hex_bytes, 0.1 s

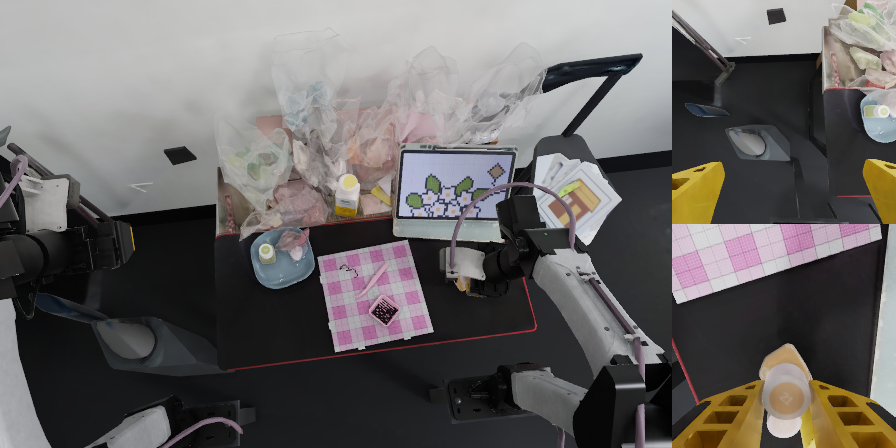R 262 804 222, -23 97 8, 9 -6 99, 28. L -383 568 212, -7 88 47, 99 1 12, 94. Camera 882, -1 92 39, 100 1 0

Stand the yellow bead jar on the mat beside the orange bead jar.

7F67FF8258028007F3D24800800800800800800000
